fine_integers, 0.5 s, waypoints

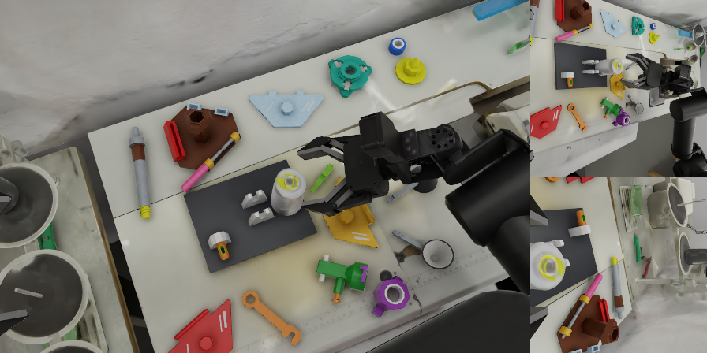R 351 -106 113, 32 81 -49, 93 -36 2, 75. L 318 225 336, -6 -71 -70, -100 8 0, 107. Camera 148 47 799, 32 -14 -94, -39 -92 0
35089,-10614,11299,-18994,-13166,-11290,7534,31811,22471,33630,16726,-18181,6954,10660

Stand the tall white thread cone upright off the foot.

35982,-8795,8668,-19034,-12980,-11277,7477,31808,22469,33633,16723,-18186,6981,10660
